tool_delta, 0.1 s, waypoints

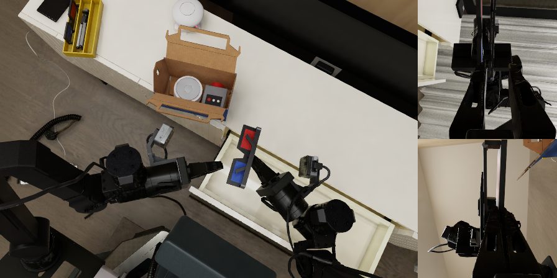R 86 628 72, -64 -5 76, -13 99 -5, 5. L 20 601 52, 97 12 22, 11 -99 6, 21. Camera 869, 0 98 18, 100 0 0

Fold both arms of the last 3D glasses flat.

R500500500499500500495 L501486498502501500503
